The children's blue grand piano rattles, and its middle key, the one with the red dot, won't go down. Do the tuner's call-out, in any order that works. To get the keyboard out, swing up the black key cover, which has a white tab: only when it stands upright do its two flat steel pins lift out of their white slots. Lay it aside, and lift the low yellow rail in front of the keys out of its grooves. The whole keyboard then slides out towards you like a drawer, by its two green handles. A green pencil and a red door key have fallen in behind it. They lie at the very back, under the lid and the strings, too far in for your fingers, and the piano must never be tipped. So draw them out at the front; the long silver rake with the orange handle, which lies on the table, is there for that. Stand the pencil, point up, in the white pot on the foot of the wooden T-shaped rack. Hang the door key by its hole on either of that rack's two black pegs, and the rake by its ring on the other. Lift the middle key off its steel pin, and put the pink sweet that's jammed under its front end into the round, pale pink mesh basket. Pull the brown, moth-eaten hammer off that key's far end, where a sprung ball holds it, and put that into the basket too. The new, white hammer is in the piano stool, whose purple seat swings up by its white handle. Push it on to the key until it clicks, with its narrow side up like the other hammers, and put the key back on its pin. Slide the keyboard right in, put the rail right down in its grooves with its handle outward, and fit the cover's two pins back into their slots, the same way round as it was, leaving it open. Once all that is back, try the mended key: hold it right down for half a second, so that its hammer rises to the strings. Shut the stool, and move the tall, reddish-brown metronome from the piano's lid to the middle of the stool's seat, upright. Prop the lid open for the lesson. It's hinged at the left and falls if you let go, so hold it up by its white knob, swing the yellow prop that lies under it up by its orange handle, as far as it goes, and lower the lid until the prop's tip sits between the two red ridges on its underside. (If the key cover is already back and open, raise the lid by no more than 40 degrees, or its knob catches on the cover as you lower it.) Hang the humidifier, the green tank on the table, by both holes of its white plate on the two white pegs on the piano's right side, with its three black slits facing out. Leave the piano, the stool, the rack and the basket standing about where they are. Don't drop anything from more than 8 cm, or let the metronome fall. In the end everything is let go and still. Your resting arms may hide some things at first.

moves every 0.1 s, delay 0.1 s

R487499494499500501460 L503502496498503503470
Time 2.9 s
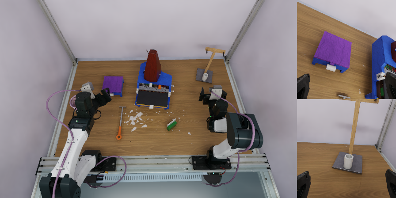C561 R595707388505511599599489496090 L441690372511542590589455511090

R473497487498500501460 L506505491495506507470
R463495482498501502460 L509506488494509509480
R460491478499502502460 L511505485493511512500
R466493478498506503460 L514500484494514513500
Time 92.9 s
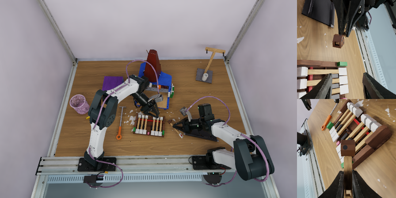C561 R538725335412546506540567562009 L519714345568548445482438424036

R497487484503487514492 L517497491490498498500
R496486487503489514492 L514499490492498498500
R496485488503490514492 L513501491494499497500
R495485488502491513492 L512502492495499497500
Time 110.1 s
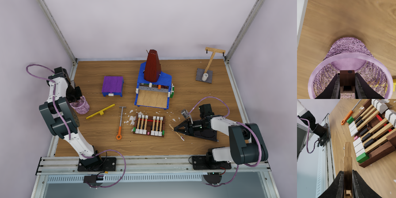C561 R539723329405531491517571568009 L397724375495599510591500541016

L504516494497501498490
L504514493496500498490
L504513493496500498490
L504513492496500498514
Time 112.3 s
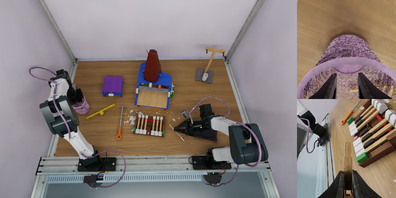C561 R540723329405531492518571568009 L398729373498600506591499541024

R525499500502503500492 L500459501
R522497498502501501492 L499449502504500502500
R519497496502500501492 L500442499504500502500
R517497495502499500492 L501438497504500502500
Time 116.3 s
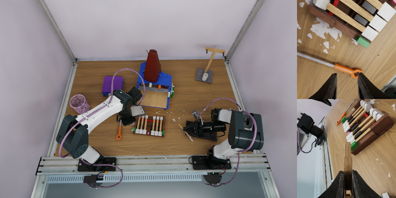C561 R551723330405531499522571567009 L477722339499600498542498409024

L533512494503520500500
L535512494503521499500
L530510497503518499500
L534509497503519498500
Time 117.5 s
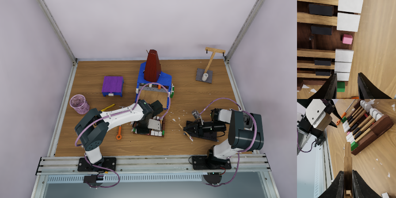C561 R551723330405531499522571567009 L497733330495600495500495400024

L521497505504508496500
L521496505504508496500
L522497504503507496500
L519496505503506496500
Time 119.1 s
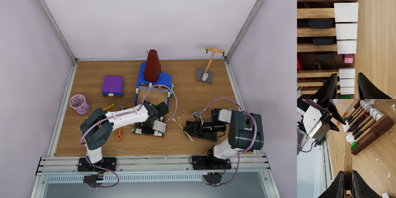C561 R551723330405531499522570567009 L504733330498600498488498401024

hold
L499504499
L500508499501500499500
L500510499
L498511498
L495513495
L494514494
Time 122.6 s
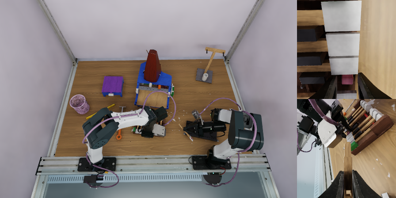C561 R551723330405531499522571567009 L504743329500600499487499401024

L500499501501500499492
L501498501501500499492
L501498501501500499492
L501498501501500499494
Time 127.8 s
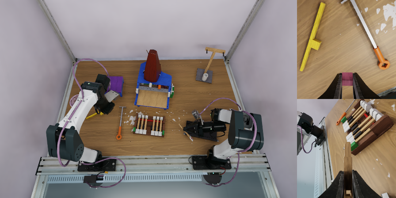C561 R551723330405531499522571567009 L447712352502600507585502448012

L468498514498481500500
L467500514497480500500
L473502512497484500500
L467501514497481500500
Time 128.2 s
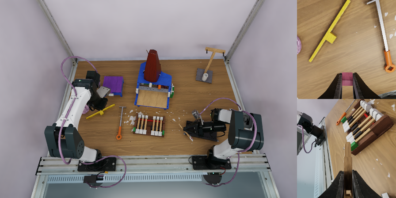C561 R551723330405531499522571567009 L438710356501600509594502465012

L466501514497480499500
L473501513497484499500
L467503514498481499500
L467503514498480499500
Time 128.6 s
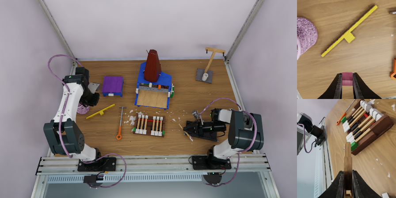C561 R551723330405531499522571567009 L428708360500600509599502483012

L474503512498483499500
L467503515498480499500
L466504515497479498500
L472504513498483499500
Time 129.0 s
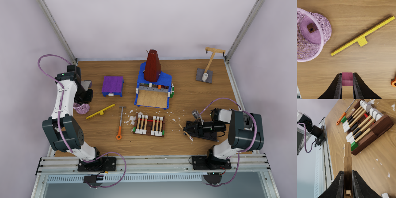C561 R551723330405531499522571567009 L420707363499600510600501499012

L469506513498482498500
L474506510497483498500
L472505513498483498500
L478506510498487499500
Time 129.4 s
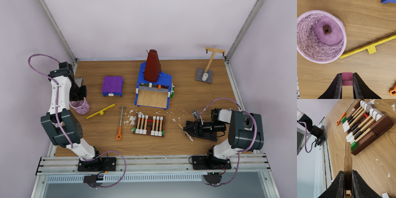C561 R551723330405531499522571567009 L410706367498599510598501518012

L482508506497488499500
L486507506497490499500
L484506507498490499500
L483507506498491499500
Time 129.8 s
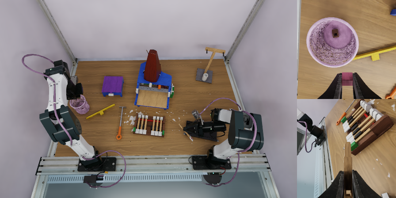C561 R551723330405531499522571567009 L405706369497599510596500528012

L484508504497492499500
L486508505497493499500
L487508506497493499500
L487508505497493499500
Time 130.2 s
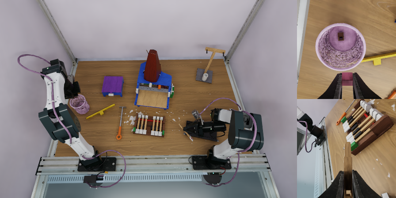C561 R551723330405531499522571567009 L402706371497599510594500535012

L489508503497494499500
L491508502497495499500
L493509501497497499500
L494509501497498499500
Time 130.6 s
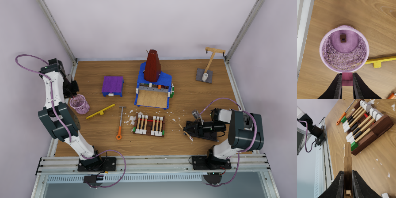C561 R551723330405531499522571567009 L400706371497599510592499538012

L495509501497498499500
L495509501497498499500
L496508501
L497504501
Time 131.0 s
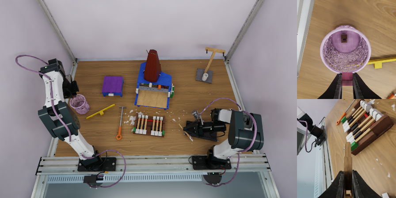C561 R551723330405531499522571567009 L399707372497600508592499540012

hold
L499498500
hold
hold
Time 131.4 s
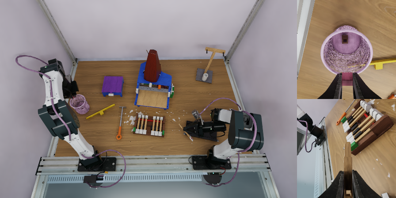C561 R551723330405531499522571567009 L399708372498600507591499540012

hold
L500513500
L499526502
L499537503
L499540504
L498530507
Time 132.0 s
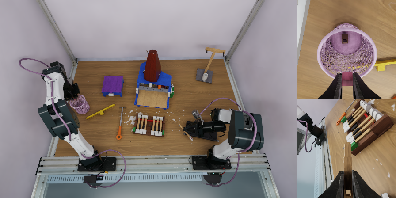C561 R551723330405531499522571567009 L399714371499600505591499540012

L497526509503501501500
L497525509503501501500
L498526506
L498522504
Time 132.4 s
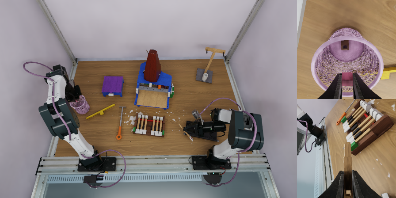C561 R551723330405531499522571567009 L399719372498600507591499540012

L499519504
L499517503
L500518502
L500520501
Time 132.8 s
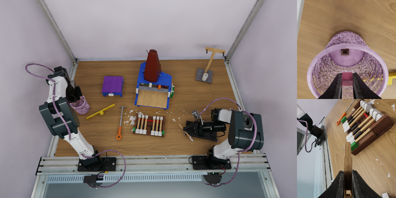C561 R551723330405531499522571567009 L398723373497600508591499541012

L500520501
L500519501
L500516501
L500513500
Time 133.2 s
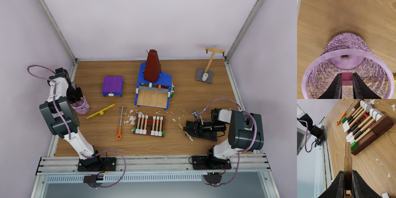C561 R551723330405531499522571567009 L398726373497600508591499541012

L500511500
L501510499
L501510499499500500514
L501510498499500500509
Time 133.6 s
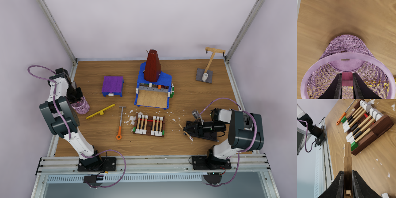C561 R551723330405531499522571567009 L398726374497600508591499541012

L501509498499500500506
L501506499
L500502501
hold
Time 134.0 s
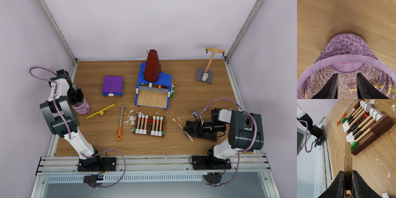C561 R551723330405531499522571567009 L398729373498600507591499541021

hold
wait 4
L501489499
L502479498
L502469497
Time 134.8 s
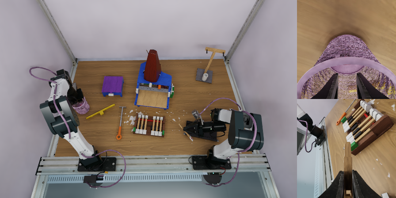C561 R551723330405531499522571567009 L398729373498600507591499541021

L501460498
L502443497
L503430493
L519440496508504502535
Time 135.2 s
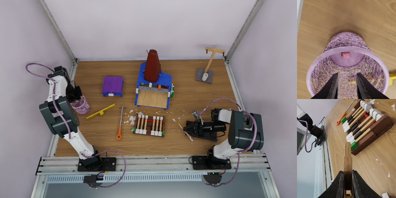C561 R551723330405531499522571567009 L398721374498600507591499541021

L534457498514508503535
L534476495512508502523
L539488503516510502500
L536493515521509503500
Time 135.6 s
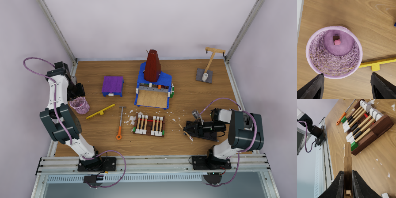C561 R551723330405531499522571567009 L405710372496599514594499534056

L529497514519507502500
L534494520523508502500
L534492525526509503500
L529494522523507502500
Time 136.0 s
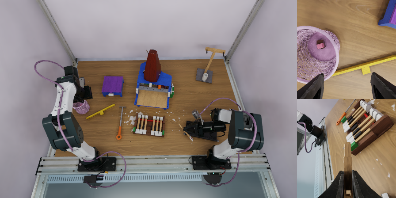C561 R551723330405531499522571567009 L414713373495597524596498527056

L534496523524509502500
L533496527527508502500
L527496522523507502500
L530497523524508502500
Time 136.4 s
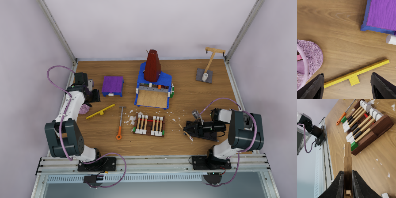C561 R551723330405531499522571567009 L425718375497592540599496516056

L528495527526507502500
L522494523522505502500
L523494522521505502500
L518489525522503502500
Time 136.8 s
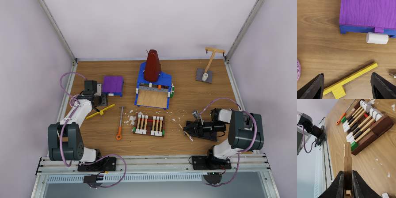C561 R551723330405531499522571567009 L433724377500587550600496508056

L518492522521503502500
L515491518518503501500
L512487519517502501500
L510486519516501501500
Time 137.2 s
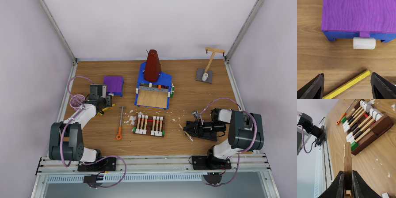C561 R551723330405531499522571567009 L439727380501580560600497502056

L510489516514501501500
L510491514512501501500
L508493513511501501500
L508494512510501501500
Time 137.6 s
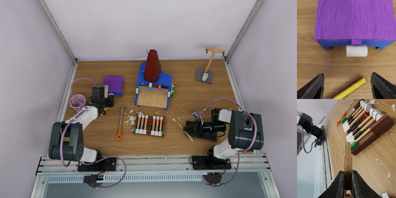C561 R551723330405531499522571567009 L441727382501575566600498500056

L509495511510501501500
L508494510509501500500
L506492510508501500500
L503490509507500500500
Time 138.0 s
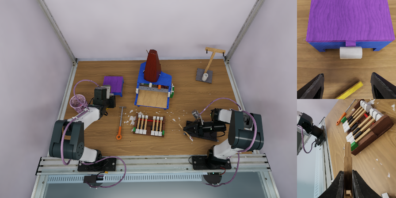C561 R551723330405531499522571567009 L443729383502573569600499498056

L502490508507500500500
L502491507506500500500
L502491507506500500500
L502492506505500500500
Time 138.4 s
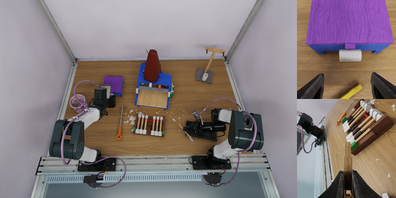C561 R551723330405531499522571567009 L443729384502571570600499498056

L501493504504500500500
L501496502
L500498500
hold
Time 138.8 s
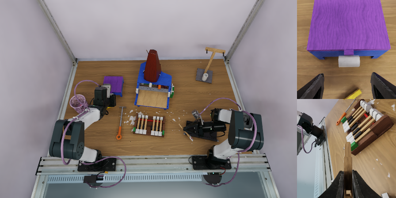C561 R551723330405531499522571567009 L444727385502568573600499498056

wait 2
L501504506
L502507511
L503510515501500500500
L503511515
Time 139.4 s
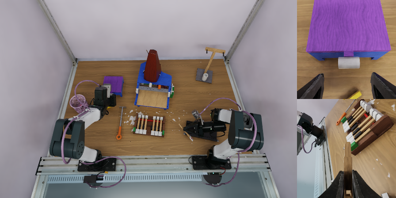C561 R551723330405531499522571567009 L444727386502568573600499498056

L503505516
L502500517504500500500
L502499518504500500500
L502499518503500500500
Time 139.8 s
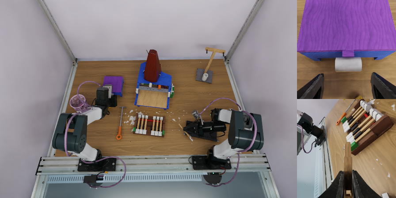C561 R551723330405531499522571567009 L444732388502569572600500498056

L502499518
L502497518503500499500
L501493517504500499500
L501492515504500499500
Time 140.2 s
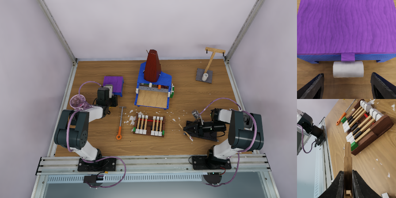C561 R551723330405531499522571567009 L444735389502569572600500498056

L501491513503500499500
L501492512
L501493512
L501493512
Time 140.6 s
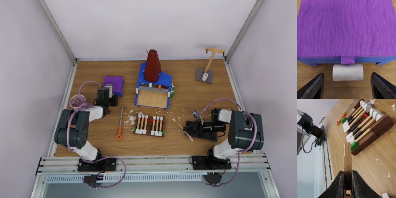C561 R551723330405531499522571567009 L444734390502568573600500498056

L500494510
L500498505
hold
hold
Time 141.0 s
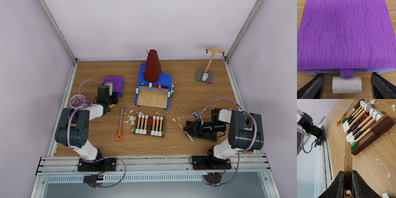C561 R551723330405531499522571567009 L445732393502567574600499498056

hold
hold
hold
L500500500500500500495
L500499500500500500495
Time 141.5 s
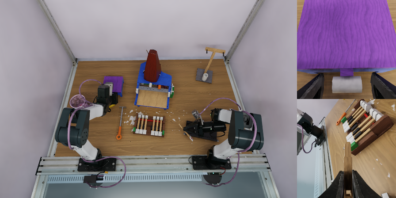C561 R551723330405531499522571567009 L445733393502567574600499498055

L500500500500500500492
L500500500500500500492
L500500500500500500492
L500500499500500500492
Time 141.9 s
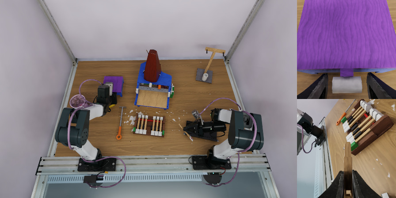C561 R551723330405531499522571567009 L445733393502567574600499498045

L500500500500500500492
L500500499500500500492
L500500500500500500492
L500500499500500500492
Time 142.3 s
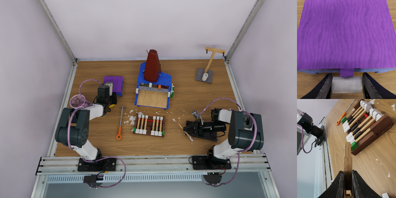C561 R551723330405531499522571567009 L445733393502567574600499498034

L500500499500500500492
L500500499500500500492
L500500500500500500495
L500500499500500500495
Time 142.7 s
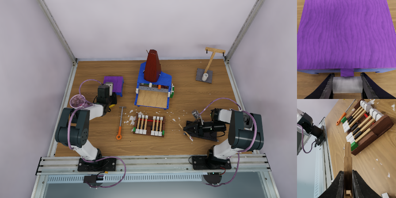C561 R551723330405531499522571567009 L445733393502567574600499498030

L500500499500500500506
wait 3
L500486502
L500472504498500500500
L501458508
L501447512
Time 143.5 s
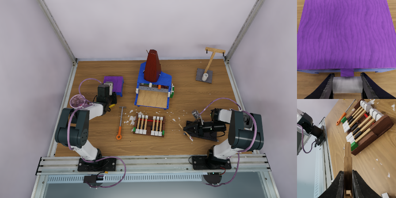C561 R551723330405531499522571567009 L445732393502568573600499498030

L501444517
L500450518
L500457520
L500462522
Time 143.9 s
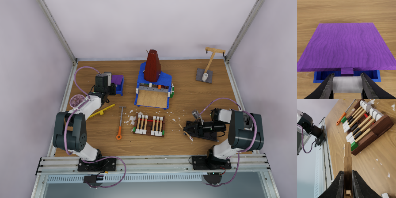C561 R551723330405531499522571567009 L445714400502567575600499498030

L500470526496501500500
L499478528495501500500
L499483532495501500500
L500485534495501500500
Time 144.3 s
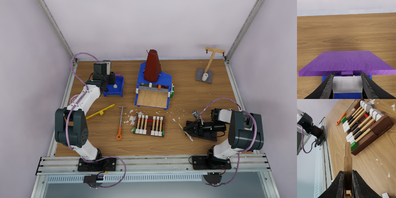C561 R551723330405531499522571567009 L446702410502566575600499498030

L500489537496501500500
L500492536497501500500
L499497525497500500500
L499500521497500500500
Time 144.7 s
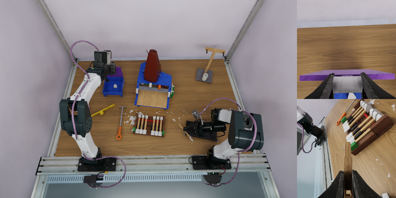C561 R551723330405531499522571567009 L446698422502567575600499498030

L499501519497500500500
L500501520
L499501516
L499502513
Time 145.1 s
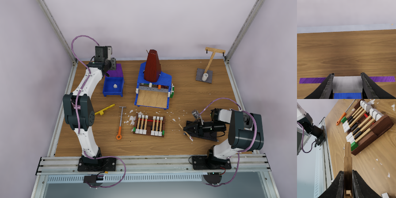C561 R551723330405531499522571567009 L446698429502567574600499498030

L499502511
L499502511
L499502511
L499501510
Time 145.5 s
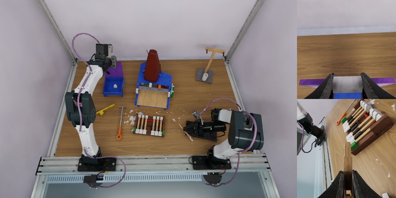C561 R551723330405531499522571567009 L446698432501568573600499499030

L500501510
L499501509
L499500506
L499500504
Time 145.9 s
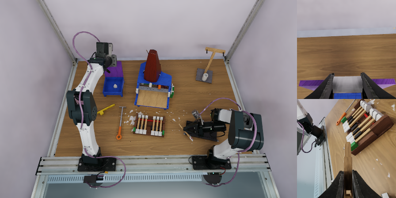C561 R551723330405531499522571567009 L446698435501568573600499499030

L499500502
L499500502
L499500502
L499500502
L499500502
hold
